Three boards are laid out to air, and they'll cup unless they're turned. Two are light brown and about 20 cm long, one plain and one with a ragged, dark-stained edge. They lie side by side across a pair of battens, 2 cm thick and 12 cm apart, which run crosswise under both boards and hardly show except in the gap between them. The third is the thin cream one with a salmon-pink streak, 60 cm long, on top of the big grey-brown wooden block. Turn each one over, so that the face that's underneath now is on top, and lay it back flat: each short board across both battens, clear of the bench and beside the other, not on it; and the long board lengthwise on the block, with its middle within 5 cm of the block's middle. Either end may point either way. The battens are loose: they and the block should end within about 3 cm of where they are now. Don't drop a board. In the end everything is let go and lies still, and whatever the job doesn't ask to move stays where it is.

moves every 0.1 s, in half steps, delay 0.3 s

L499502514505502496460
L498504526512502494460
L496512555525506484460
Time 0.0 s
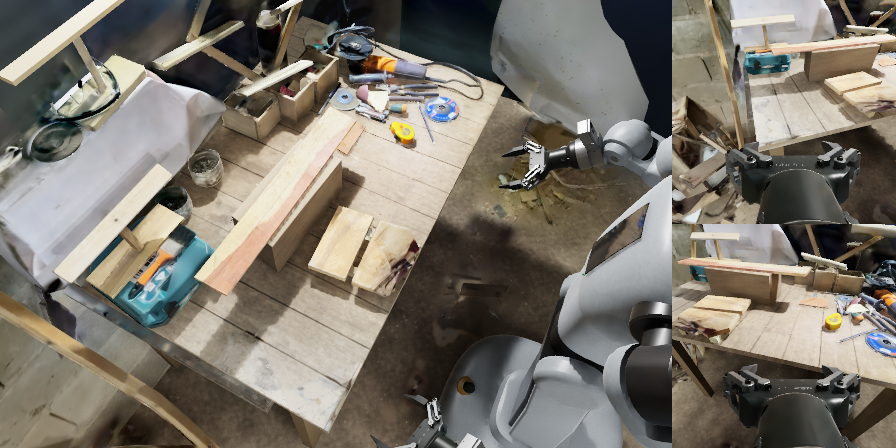C557 R593760452421558520525500597102e717718375 L509756302440558555569503572102e639711230

L494518578532510474465e418524466
L489520592535512466478e388526456
L491528596536514459489
L488530596534516455500
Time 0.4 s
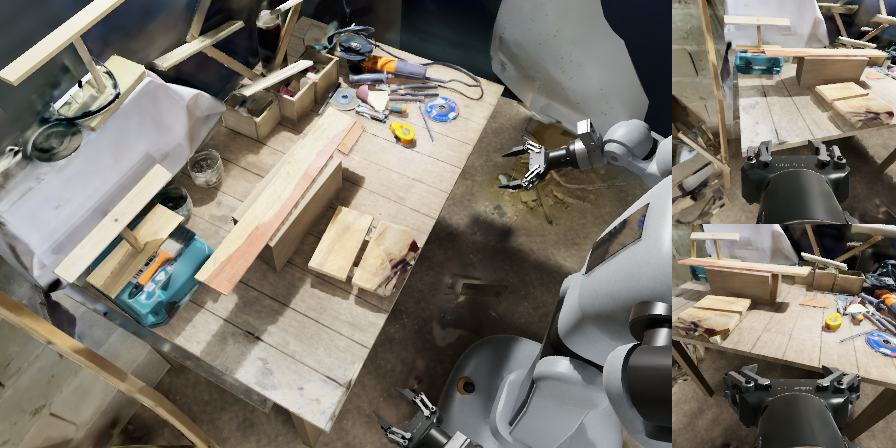C557 R593760452421558520525500597102e717718375 L508757314449553567572483568050e630716229

L487532598530516453500e351514476
L486536595524516451500
L490544590518518449500
L488546589512520447500e305458504
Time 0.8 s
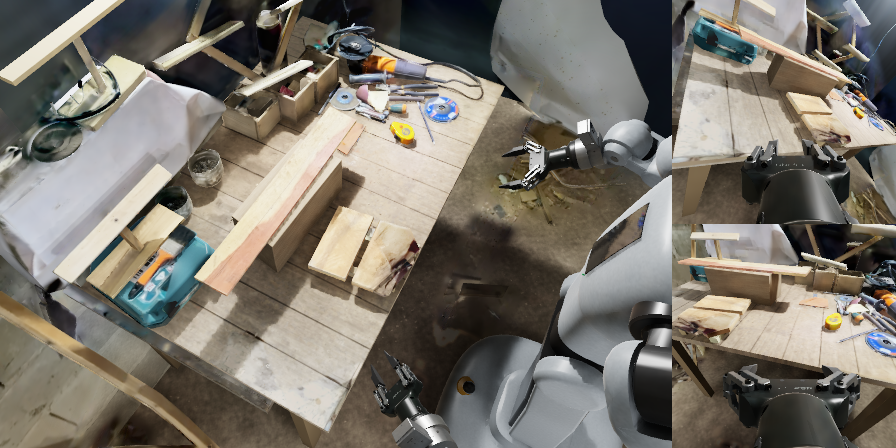C557 R593760452421558520525500597102e717718375 L507761336474545585567444550039e602721225

L486550585508520446500e295448527
L483554580502520447500
L486556582499522444500
L483550572496520449500e309418612
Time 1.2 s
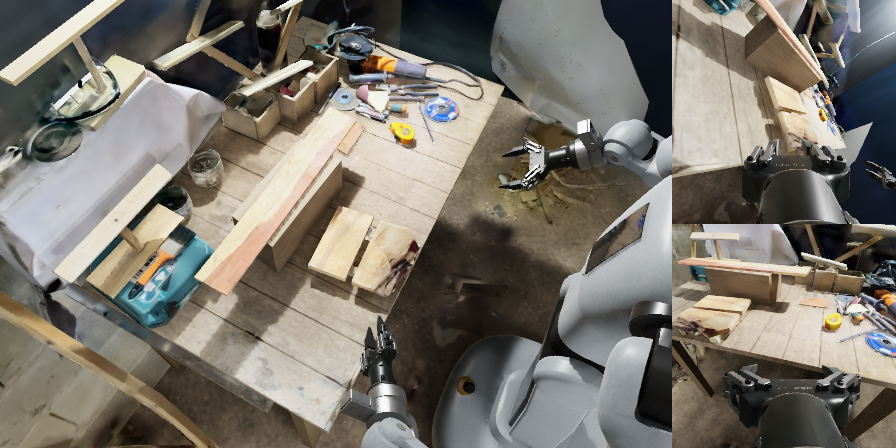C557 R593760452421558520525500597102e717718375 L507766357504537593545416531039e566715225

L478548566492520451500e307398641
L471544546489516462500e335396637
L464538531487512470500e362400631
L457530510486506485500e406420595
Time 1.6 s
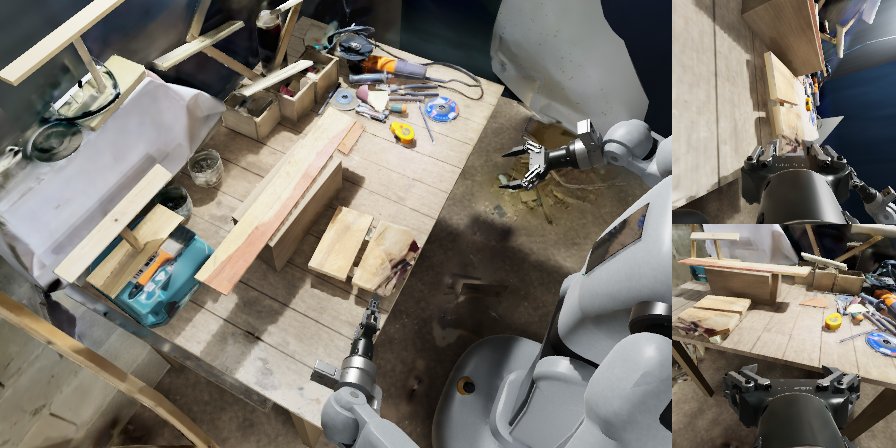C557 R593760452421558520525500597102e717718375 L508772372526530592522406524039e536706239

L458522493488502496500e448446553
L476512489493500502500
L499508494
hold
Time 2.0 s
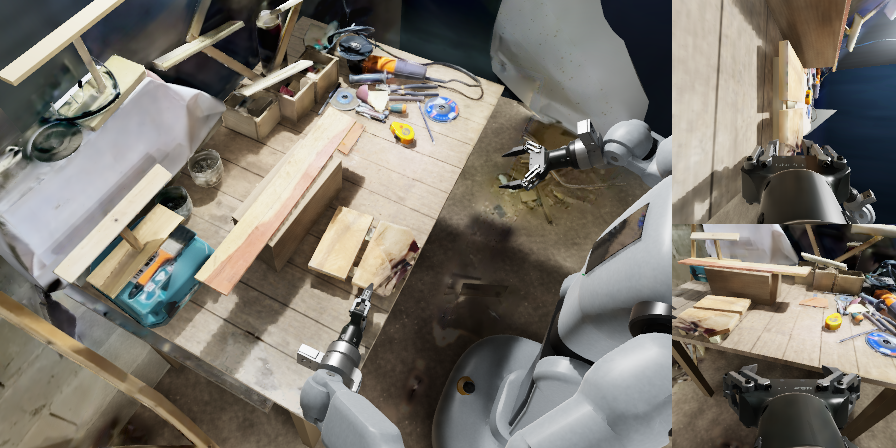C557 R593760452421558520525500597102e717718375 L504776377535530589511405528039e520696254

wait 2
L504504505
L506506512
L511510528
L514514541e484500538
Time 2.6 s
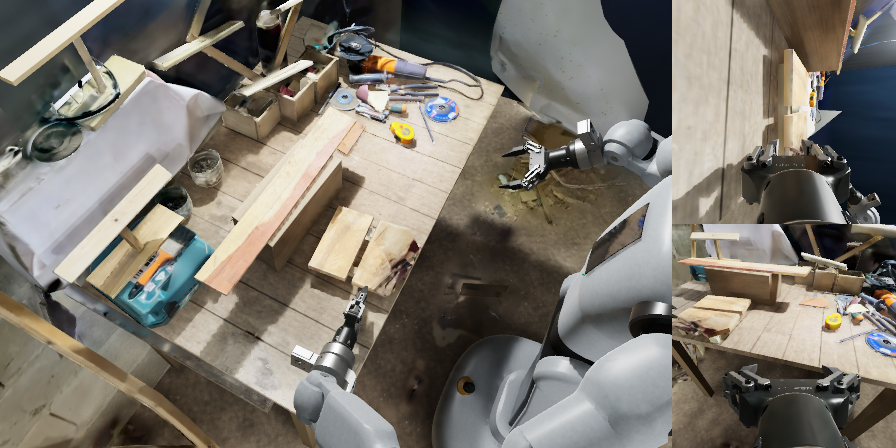C557 R593760452421558520525500597102e717718375 L504777376535531589511405529039e518694256

L514510541e481496538
L513506532
L507504520
L508500516
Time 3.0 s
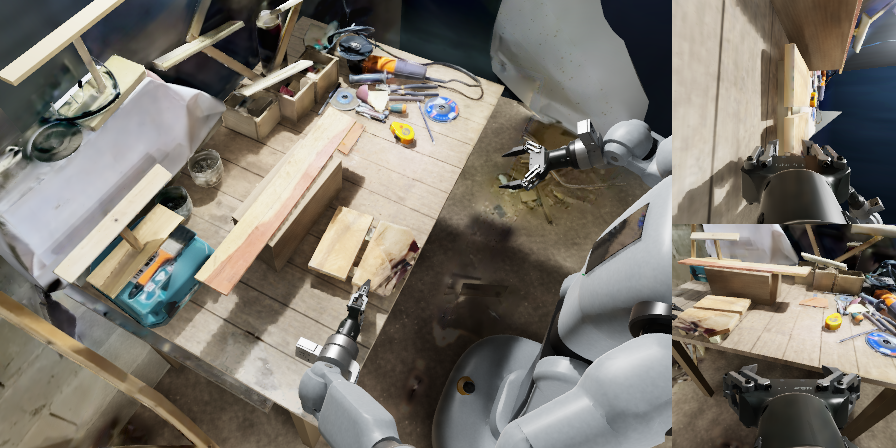C557 R593760452421558520525500597102e717718375 L507779383535531589511405529039e516695260

L506496509503500500500e490486517
L504490505e488482516
L503484502504502498500
L502474504507502498500
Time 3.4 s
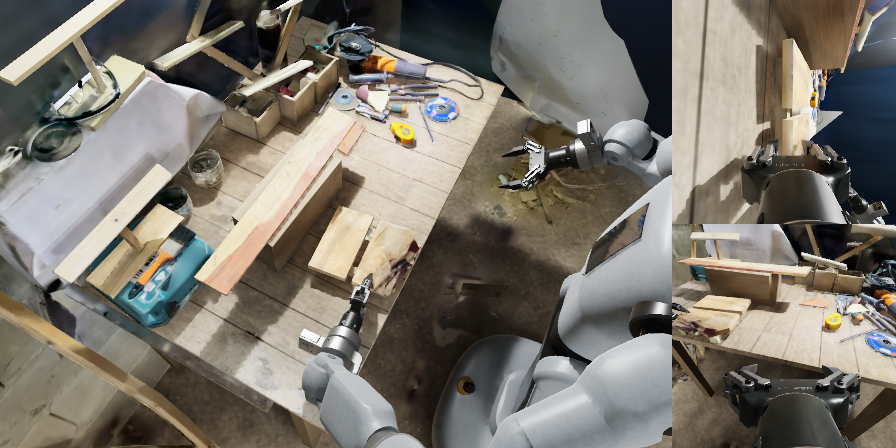C557 R593760452421558520525500597102e717718375 L508779386534530589510405528039e515694263

L502472501508500499500
L499466502510500497500
L500472503507500498500e492482507
L499482504506500499500e490480513
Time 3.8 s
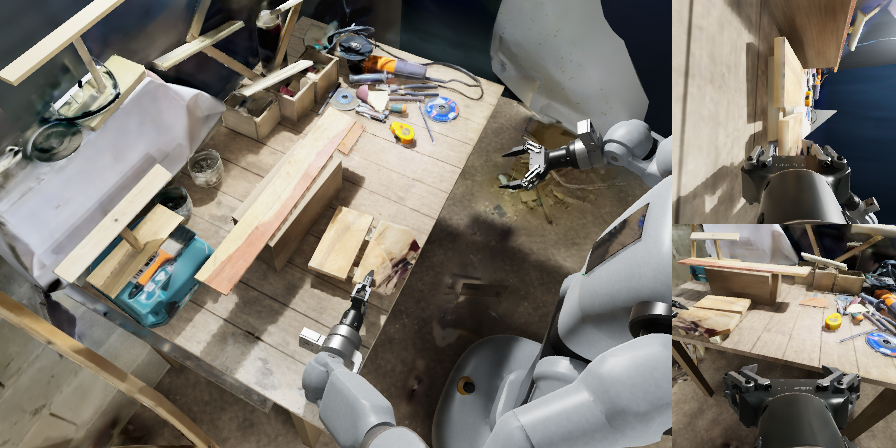C557 R593760452421558520525500597102e717718375 L508775387535527590509404525039e514691264

L503492502503500500461
L502498501500500500461
L499498502500500500473
L500498500500500500485
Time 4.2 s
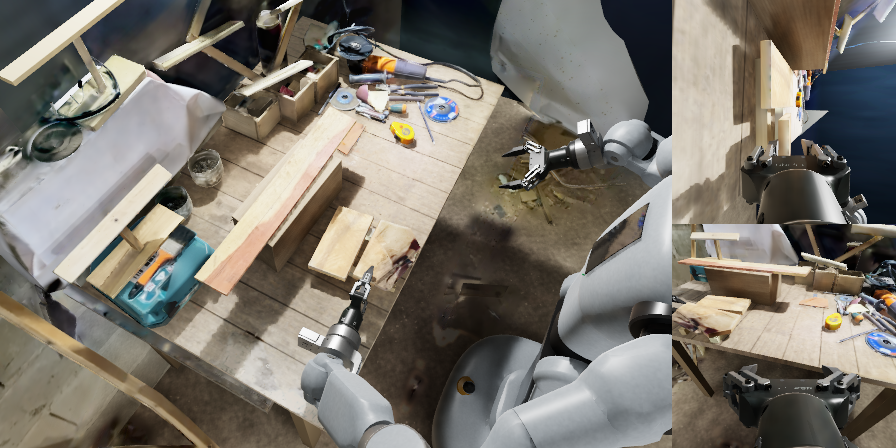C557 R593760452421558520525500597102e717718375 L508771387536523591508403521033e513689265

L500498500500500500484
L500498500500500500484
L500486500503500500490
L500476500
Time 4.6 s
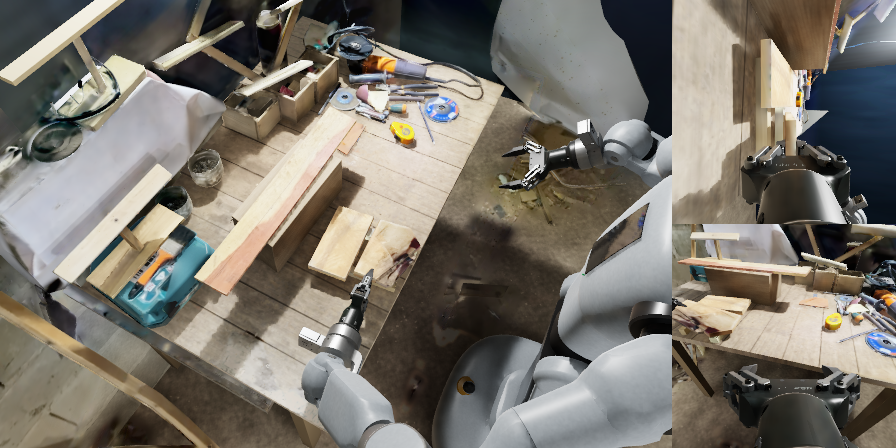C557 R593760452421558520525500597102e717718375 L508771387536523591508403521017e513689264

L504450498510498510490
L508428499517496520490
L517420498524496545490e518462439
L526420499527496568490
L532434497528502576490
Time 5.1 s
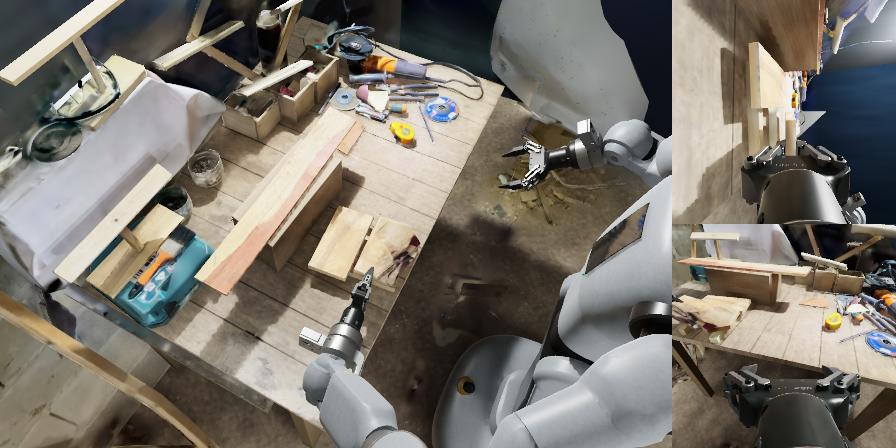C557 R593760452421558520525500597102e717718375 L508764386532520593515402516017e515685259

L532450497526508579490
L524462498524512581490e523502462
L517468498523512582490e522508467
L512478497522512581490
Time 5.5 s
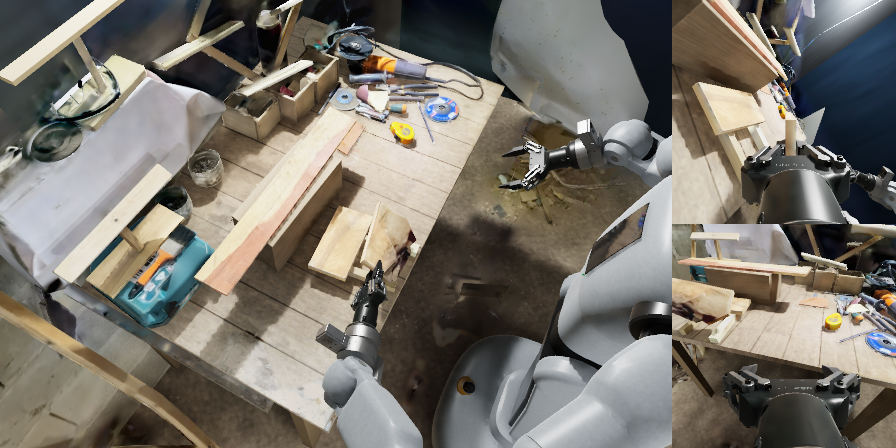C557 R593760452421558520525500597102e717718375 L512752384522518596566425499017e519680248

L513480500522514581490
L513486500522516581490
L512490497522516581490
L510496497520516583490e516520482
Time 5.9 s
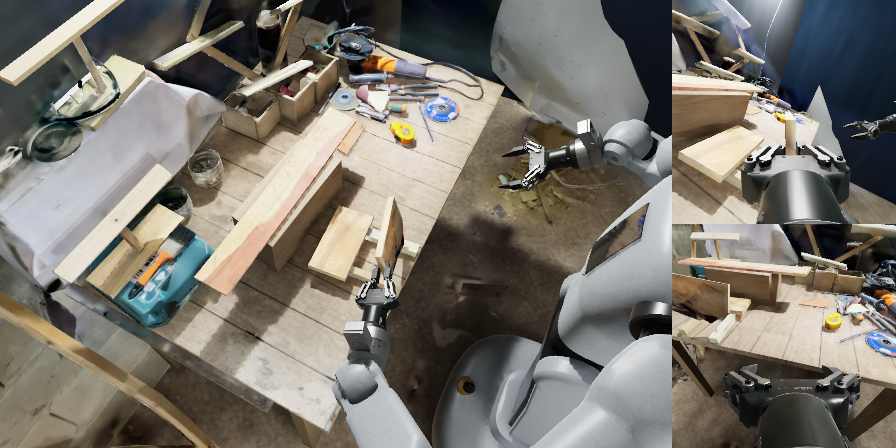C557 R593760452421558520525500597102e717718375 L515749383521517596596479482017e522680242

L510498497520516580490e520528480
L506500499523518580490
L507502500523520580490
L503512500524522578490
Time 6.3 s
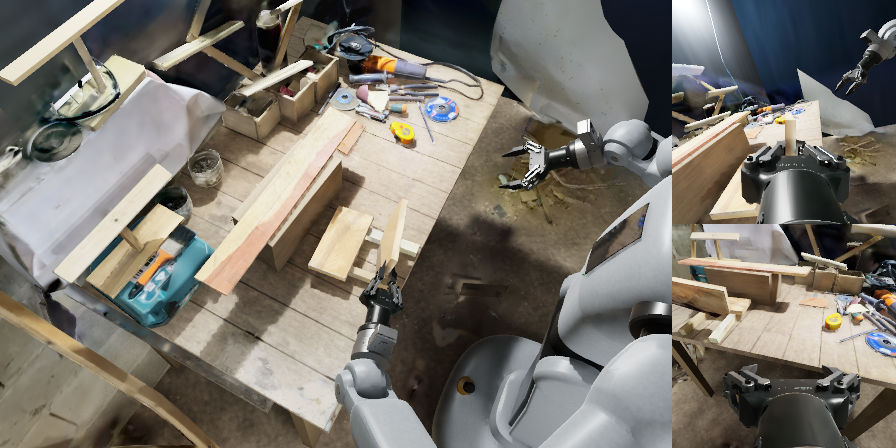C557 R593760452421558520525500597102e717718375 L517750382524518596586542471017e524682241

L504516501524524578490
L498530503523526572490e501546516
L495538504524528565490e497550528
L489542504520524547490
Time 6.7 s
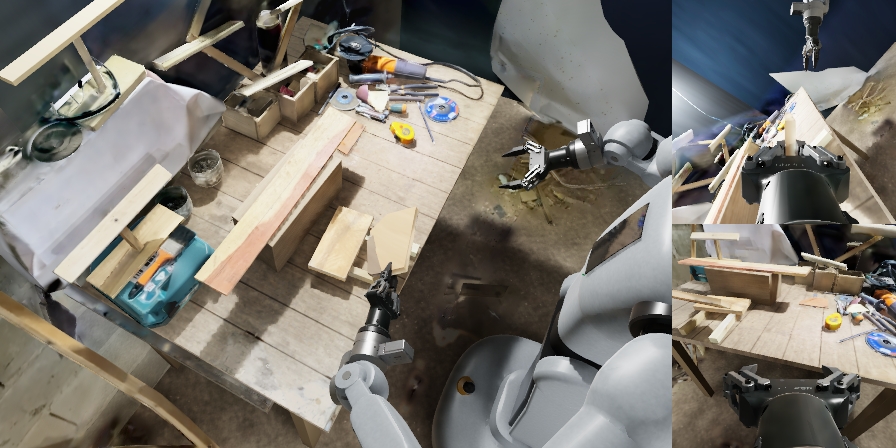C557 R593760452421558520525500597102e717718375 L520753381530518594540587470017e525687241

L485542504514520535490
L488530503509514524490
L490518503506508515490
L493504502504504505490e488496516
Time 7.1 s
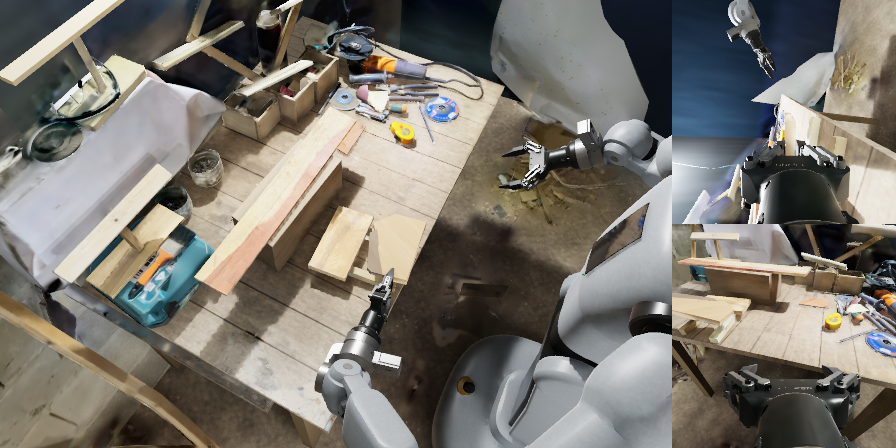C557 R593760452421558520525500597102e717718375 L520762382542519589498598480017e524694246

L495498504e490492510
L498496503
L499496504
L499496504
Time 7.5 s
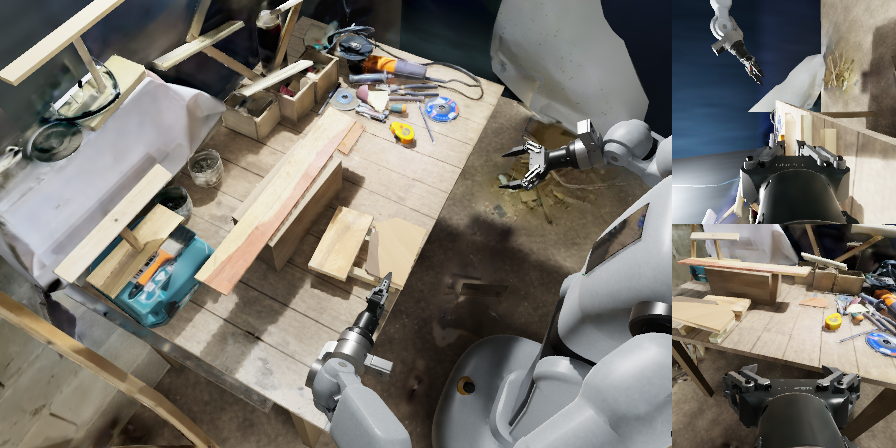C557 R593760452421558520525500597102e717718375 L519764381544520588491598482017e522696250

L499494504
L499496502
hold
hold
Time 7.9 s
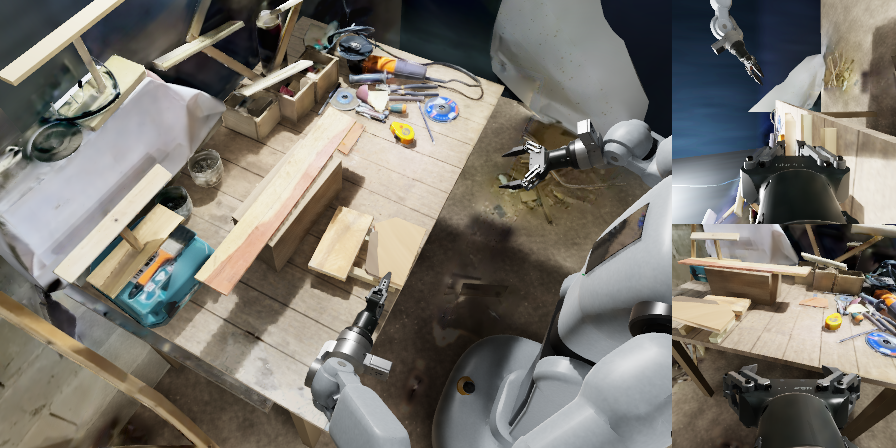C557 R593760452421558520525500597102e717718375 L519764382544520588491598482017e522695250

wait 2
L500508500
L500518500499498502490
L502528497496496502490
L504534495494498501490e492492507
L504524498e490488510
